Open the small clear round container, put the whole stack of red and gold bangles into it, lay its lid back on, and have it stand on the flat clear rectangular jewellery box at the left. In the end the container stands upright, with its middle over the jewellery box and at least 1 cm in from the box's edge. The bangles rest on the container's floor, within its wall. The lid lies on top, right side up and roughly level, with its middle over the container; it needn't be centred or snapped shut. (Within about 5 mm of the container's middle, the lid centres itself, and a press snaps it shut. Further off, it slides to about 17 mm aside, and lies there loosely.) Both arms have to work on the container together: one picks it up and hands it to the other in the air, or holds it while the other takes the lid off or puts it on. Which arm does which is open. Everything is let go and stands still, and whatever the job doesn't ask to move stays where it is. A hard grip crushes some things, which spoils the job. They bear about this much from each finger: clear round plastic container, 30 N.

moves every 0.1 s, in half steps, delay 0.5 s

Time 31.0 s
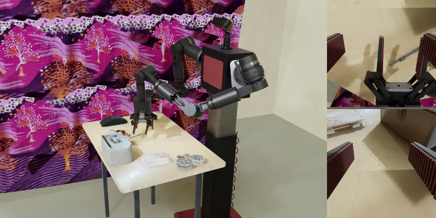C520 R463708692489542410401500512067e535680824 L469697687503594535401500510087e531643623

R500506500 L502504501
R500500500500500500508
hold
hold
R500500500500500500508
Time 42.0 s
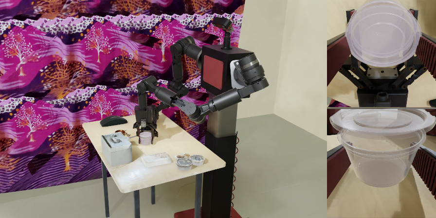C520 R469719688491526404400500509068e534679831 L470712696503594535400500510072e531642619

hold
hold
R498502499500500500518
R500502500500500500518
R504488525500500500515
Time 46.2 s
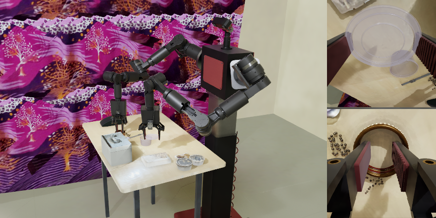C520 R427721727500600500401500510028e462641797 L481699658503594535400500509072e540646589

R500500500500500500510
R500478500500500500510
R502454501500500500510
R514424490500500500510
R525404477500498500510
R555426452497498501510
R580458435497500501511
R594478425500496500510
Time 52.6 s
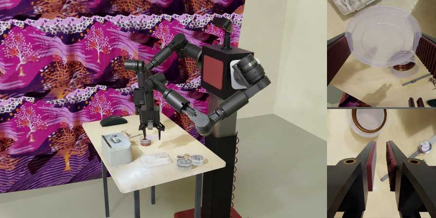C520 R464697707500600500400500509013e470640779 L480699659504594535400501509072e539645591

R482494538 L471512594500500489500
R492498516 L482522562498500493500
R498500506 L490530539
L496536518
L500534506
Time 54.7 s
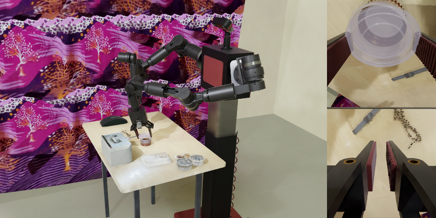C520 R452692736500600500400500510013e461642803 L469714695519592533402516510072e524628631

L502504494
hold
hold
hold
L500504500502500505500
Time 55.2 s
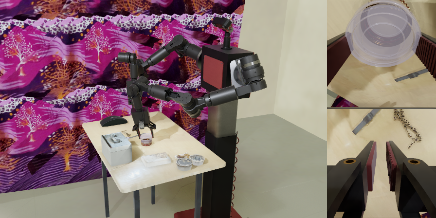C520 R452692736500600500400500510013e461642803 L471715695515593534401513510072e526633624

L500506500502500511500
L499510496502500513500
L499510497501500515500
L499510497500500511500
L501510496500502506500
L501506498
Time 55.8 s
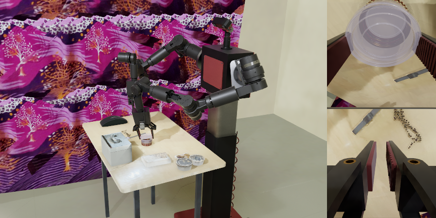C520 R452692736500600500400500510013e461642803 L471715695512593534401509510072e527635621

hold
Le496494492
Le496494492
hold
hold
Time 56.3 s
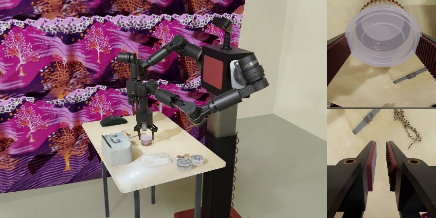C520 R452692736500600500400500510013e461642803 L471717695504594535401500510072e531641615

hold
hold
L502490501
L502482501
L500482500
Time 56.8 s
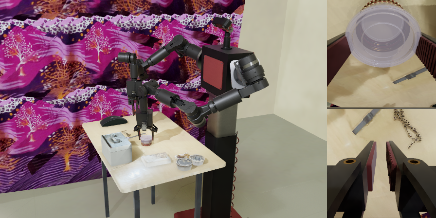C520 R452692736500600500400500510013e461642803 L471717695503594535401499511072e530641614

L497480501
L500488500
L500496500
hold
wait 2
L503476492
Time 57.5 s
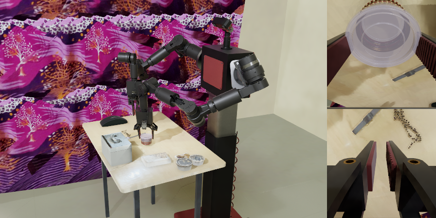C520 R452692736500600500400500510013e461642803 L471714694503594534401500510072e530639613

L505452485
L513448452
L522454421
L525476399
L527492393
L531498390
L531498390
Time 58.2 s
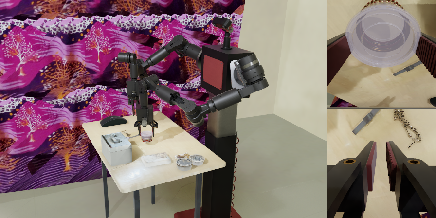C520 R452692736500600500400500510013e461642803 L472708691503594535401500511072e530639610

L531498390e551520429
L531498388e554518432
L526500401
L523502411
L516514444
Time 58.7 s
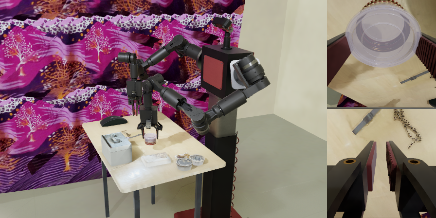C520 R452692736500600500400500510013e461642803 L479703667503594535401499510072e537641590

L508526471
L503518491
L501506496
hold
hold
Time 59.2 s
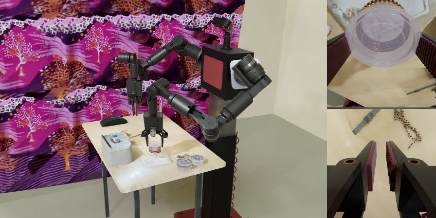C520 R452692736500600500400500510013e461642803 L485703642503594535401499510072e547644575

hold
L499516502
L500532500
L502534501
L502526501
L502514501
L500504500
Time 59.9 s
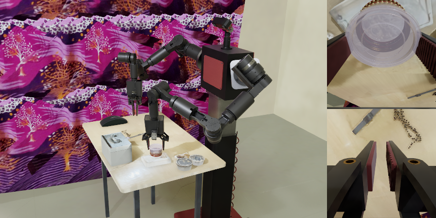C520 R452692736500600500400500510013e461642803 L486706640503594535401499510072e550645573

hold
hold
hold
L502500501500500500514
L500500500500500500514
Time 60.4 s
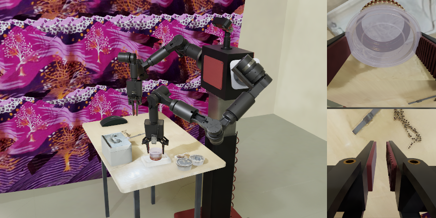C520 R452692736500600500400500510013e461642803 L486711640503594535400499510072e552647574

L499480491500500500512
L499460485500500500505
L502444475
L507436468
L524432451
L537430439
L537438439
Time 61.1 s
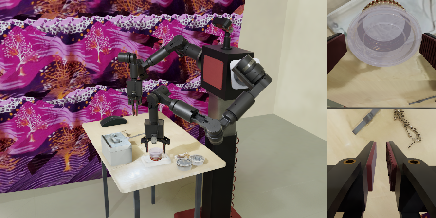C520 R452692736500600500400500510013e461642803 L486710639503594535401500510084e552646573

L534448446
L524466462
L516478474
L508490488e505504498
L503496497e501506503
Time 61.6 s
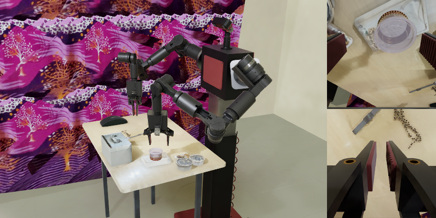C520 R452692736500600500400500510013e461642803 L491693628503594535401499511085e553641566

hold
hold
hold
hold
hold
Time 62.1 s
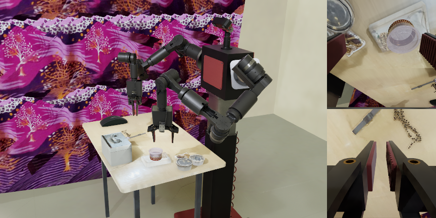C520 R452692736500600500400500510013e461642803 L496687621503594535401499510085e557638560

hold
hold
hold
hold
hold
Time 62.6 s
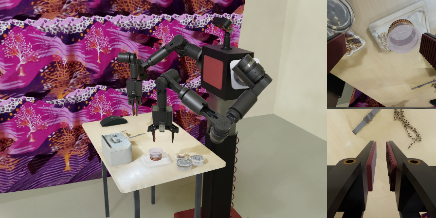C520 R452692736500600500400500510013e461642803 L496687621503594535401499510085e557639561

hold
hold
hold
hold
hold
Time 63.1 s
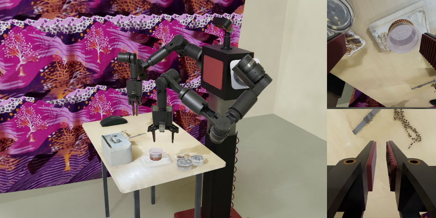C520 R452692736500600500400500510013e461642803 L496687621503594535401499510085e557639561

done
